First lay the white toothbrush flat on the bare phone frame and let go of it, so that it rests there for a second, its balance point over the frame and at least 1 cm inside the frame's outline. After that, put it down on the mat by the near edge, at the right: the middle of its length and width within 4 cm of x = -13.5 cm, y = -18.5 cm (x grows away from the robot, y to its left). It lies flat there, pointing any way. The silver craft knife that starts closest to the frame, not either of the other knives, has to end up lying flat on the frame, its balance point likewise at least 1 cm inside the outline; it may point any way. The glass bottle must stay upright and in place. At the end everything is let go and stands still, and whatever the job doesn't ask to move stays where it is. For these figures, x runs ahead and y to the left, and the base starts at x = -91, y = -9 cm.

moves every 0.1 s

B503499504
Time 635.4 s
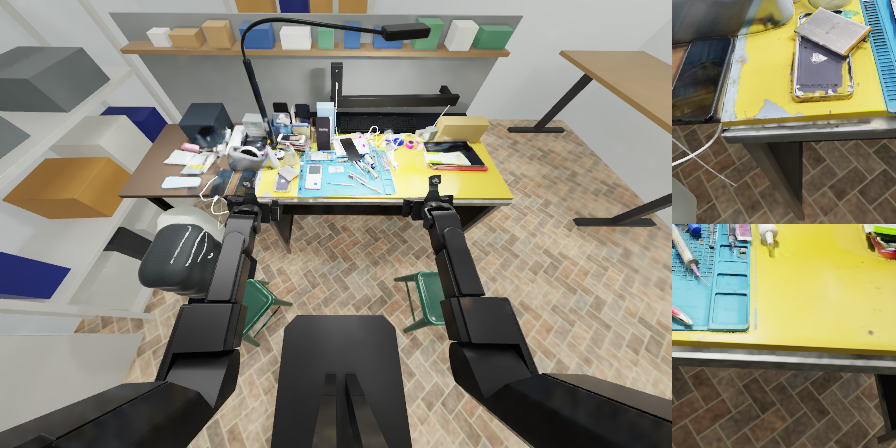C560 R574629350509554583599487498099e580605233 L436628348488552584598517503099e432605230

R502501499 L503499501 B506498511
R502501499 L503499501 B508496517
R502502499 L502499501 B510495519
R502501499 L503499501 B511495520
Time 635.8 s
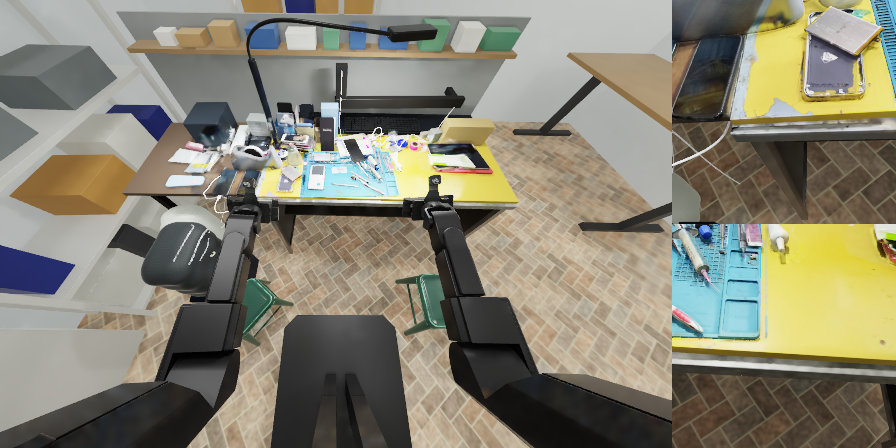C560 R574629351508554584599487498099e580605234 L435628348488552584598517504099e432605230

R502501499 L502499501 B512495520
L502500501 B512495520
B512494520
B511494520
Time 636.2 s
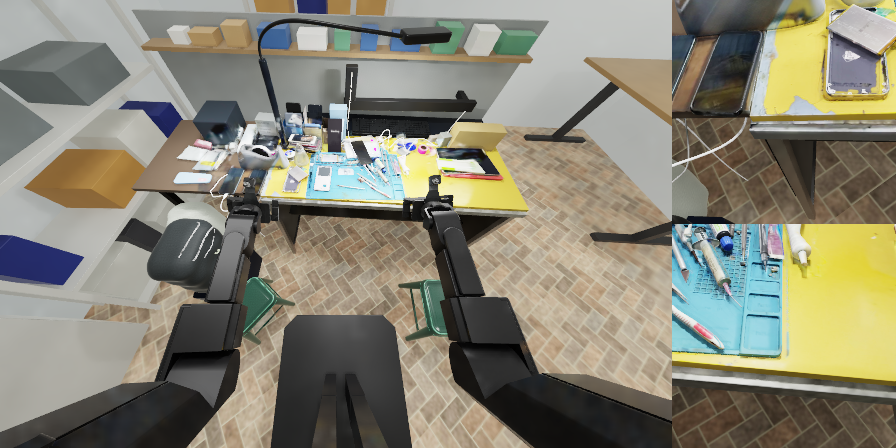C560 R573629352509554584599487498099e579604234 L435628349488552584598517503099e431604231

B511494520
B511494520
B511494520
B511494521
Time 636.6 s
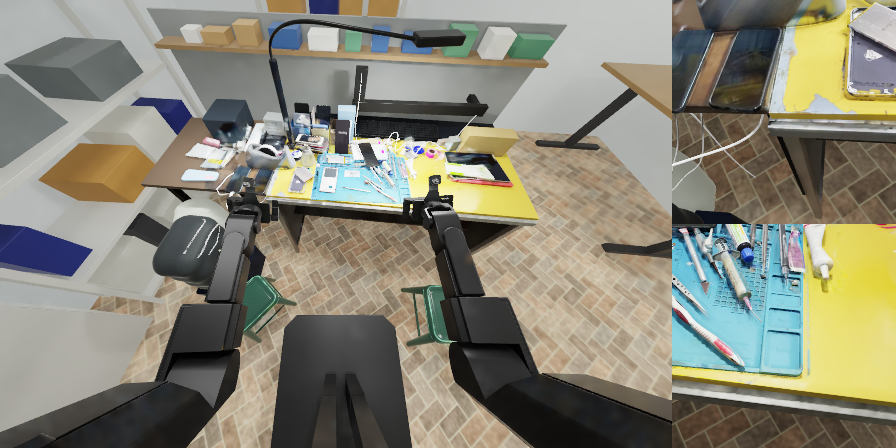C561 R575632349509554583599487498099e580608232 L437631347488552584598517503099e433607229

B511494521
B512495521
B512495520
B512495520
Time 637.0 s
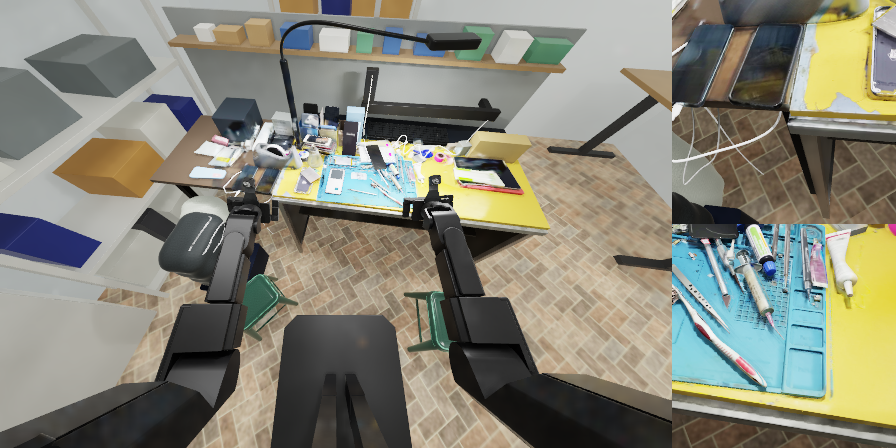C560 R572629352508554584599487499099e579605235 L433629348487552584598517504099e431605230

B511494520
B511494520
B511494520
B511494520
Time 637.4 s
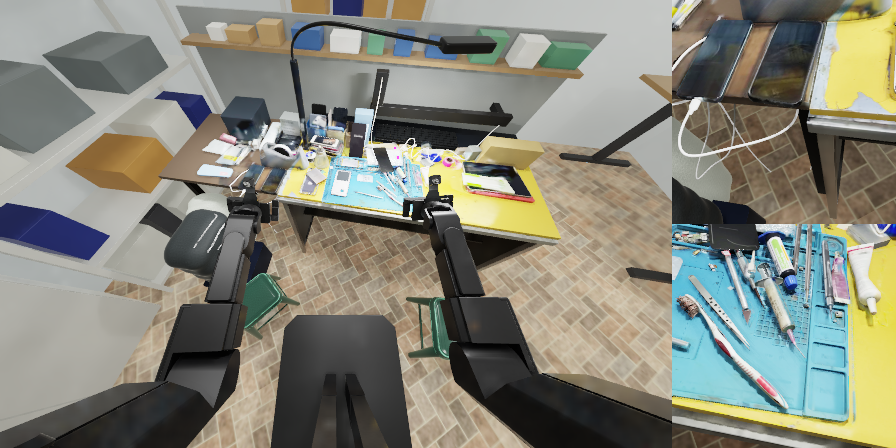C559 R575629353508554584599487499099e582605236 L437628350487552584598517504099e434605232

B511494520
B511494520
B511494521
B512494520
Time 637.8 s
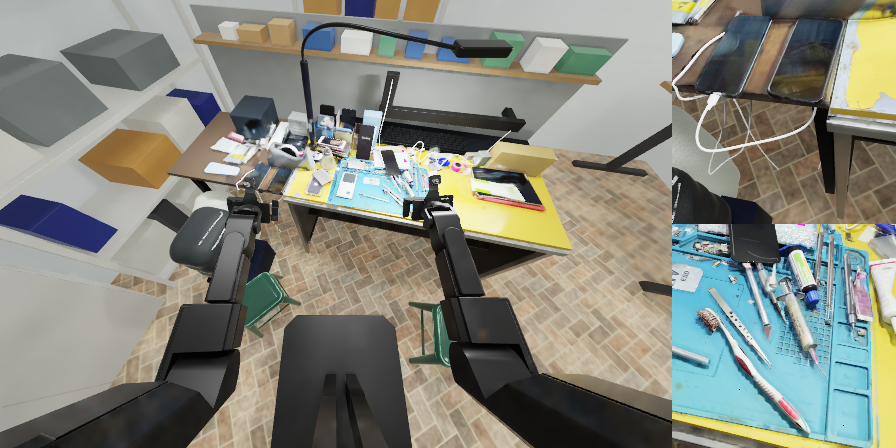C560 R578629347508554584599487499099e584604230 L439628344488552584598517504099e437604226

B512495520
B512495520
B511495520
B511494520
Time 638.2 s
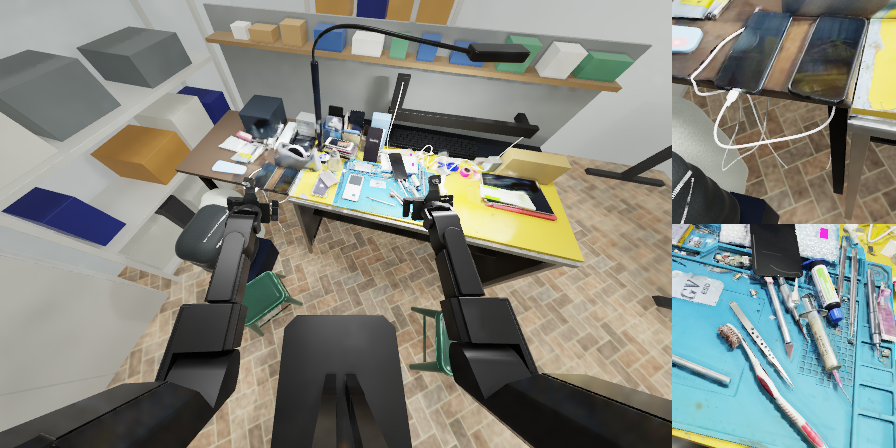C560 R572631353508554584599487498099e578607235 L434630349488552584598517503099e431606232

B511494521
B511494521
B511494521
B511494520
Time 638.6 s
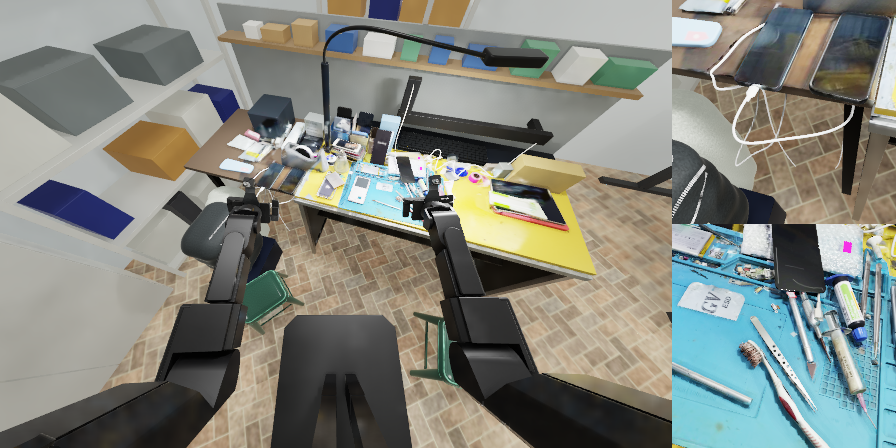C560 R574630350508554584599487498099e580605233 L435629347488552584598517503099e432605229

B511494520
B511494520
B511494520
B511494520
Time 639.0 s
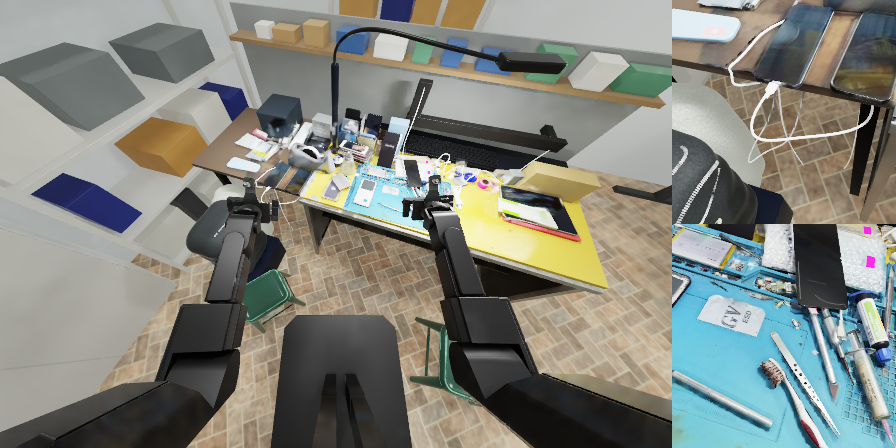C560 R573628351509554584599487498099e580604233 L435628348488552584598517503099e432604230

B511494520
B511494520
B511494520
B511495520
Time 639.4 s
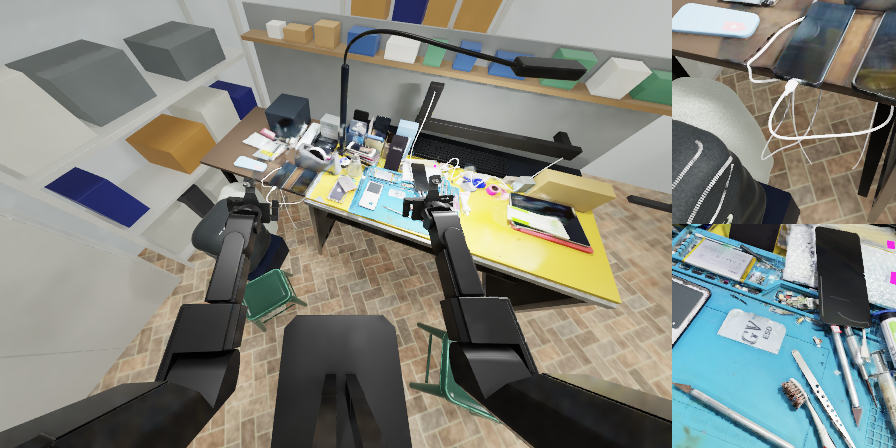C560 R573630351509554583599487498099e579606234 L435630349488552584598517503099e431606231

B511495521
B511495521
B511494520
B511494520
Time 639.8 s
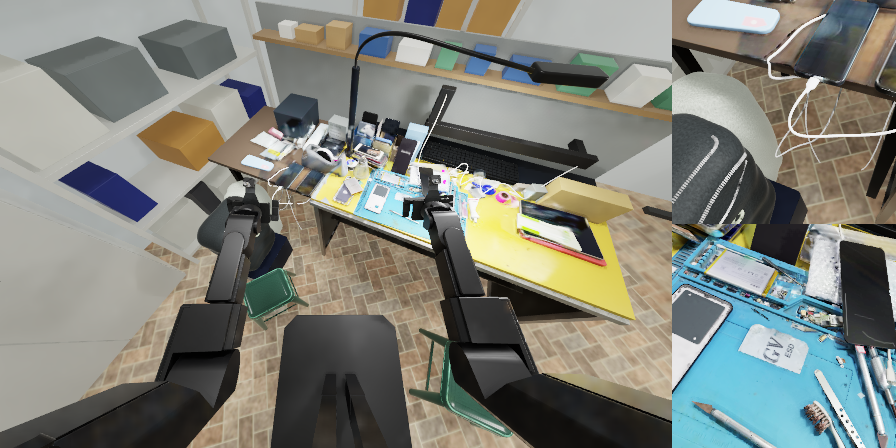C560 R572626346509554583599487498099e578602229 L433626344488552584598517503099e430602226

B511494520
B511494520
B511495520
B511495520
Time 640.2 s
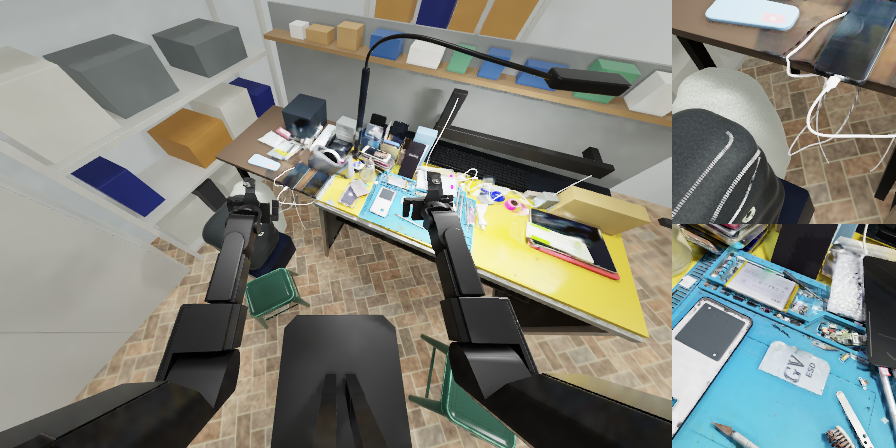C561 R573631350507554584599487500099e581607233 L435630345487552584598517505099e433606227

B511495521
B511495521
B512495520
B512495520
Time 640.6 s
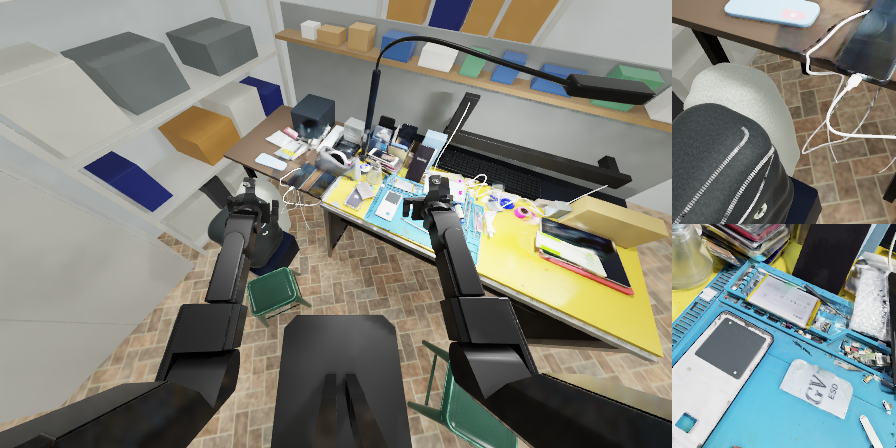C561 R573631350507554584599487500099e581607233 L435630345487552584598517505099e433606227

B512495520
B512496520
B512496520
B512496520
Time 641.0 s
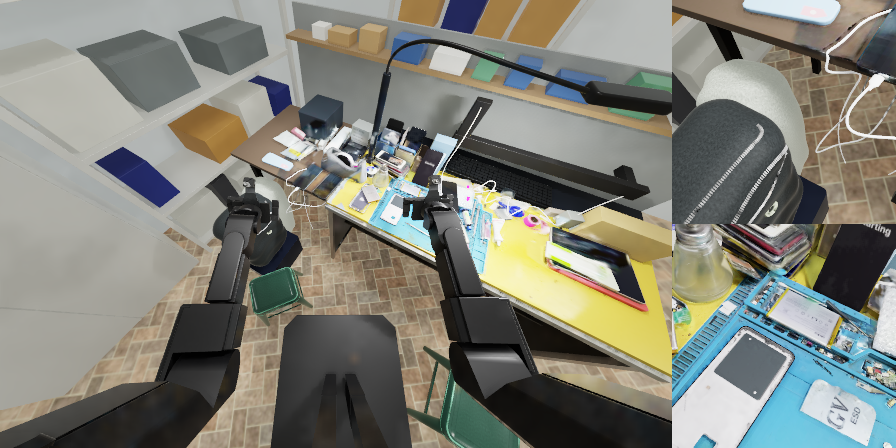C560 R570636352508554584599487499099e577611235 L432635348487552584598517504099e429611231

B512496520
B512496521
B512496520
B512496520
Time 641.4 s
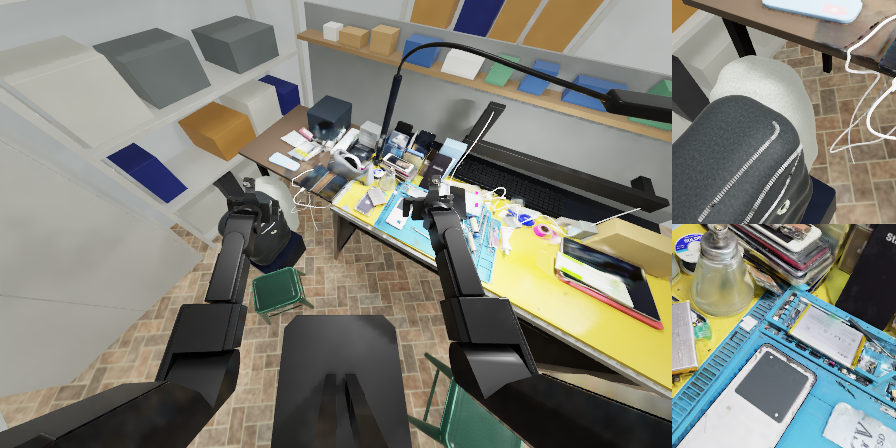C560 R574633350508554584599487498099e580609233 L435632347488552584598517503099e432608229

B512496520
B512496521
B512496520
B512496520
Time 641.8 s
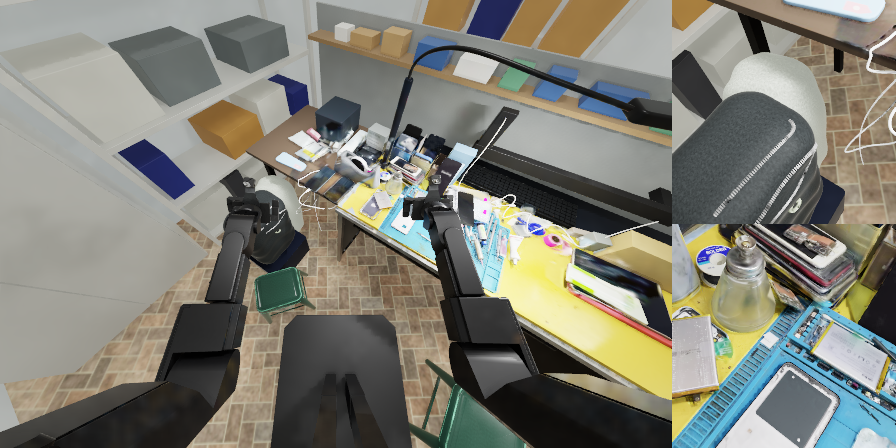C560 R572634352508554584599487499099e579610234 L434633349488552584598517504099e431609231

B509497515
B506498509
hold
hold
